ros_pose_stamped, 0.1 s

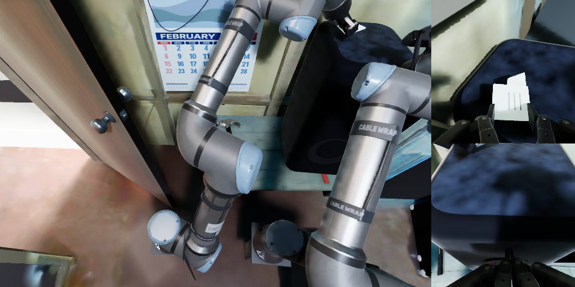R 393 -417 561, 51 2 -86, 5 -100 0, 0. L 595 -332 601, 33 -60 -73, -88 -48 -1, 48. Camera -128 31 1078, 48 3 -88, 8 -100 2
right_pose: {position: {x: 0.3928, y: -0.4166, z: 0.5614}, orientation: {x: -0.964, y: -0.024, z: -0.264, w: 0.006}}
right_gripper: {position: 0.0003}
left_pose: {position: {x: 0.5952, y: -0.3319, z: 0.6011}, orientation: {x: 0.800, y: -0.475, z: 0.317, w: 0.184}}
left_gripper: {position: 0.0484}

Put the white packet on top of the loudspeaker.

right_pose: {position: {x: 0.3926, y: -0.4166, z: 0.5614}, orientation: {x: -0.964, y: -0.024, z: -0.264, w: 0.006}}
right_gripper: {position: 0.0002}
left_pose: {position: {x: 0.5959, y: -0.3352, z: 0.5973}, orientation: {x: 0.801, y: -0.476, z: 0.314, w: 0.185}}
left_gripper: {position: 0.0079}
